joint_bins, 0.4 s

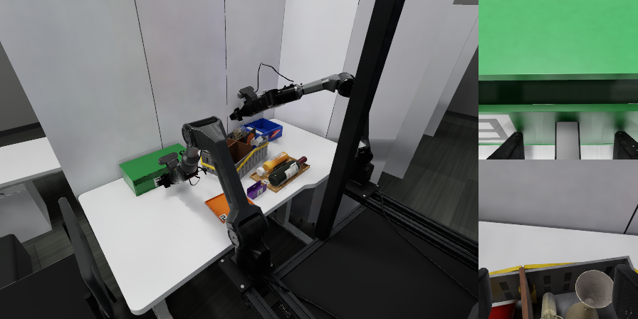R joints 40 107 -81 -63 30 76, 471 -59 243, 85 11 -52, 13 -99 1, 67. L joints -4 125 -61 -6 -24 3, 513 289 28, 79 1 -62, 1 -100 0, 49. Camera -306 599 662, 64 -55 -54, -65 -76 0

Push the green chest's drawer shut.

133 122 134 141 136 93 174 126 97 154 129 136 130 129
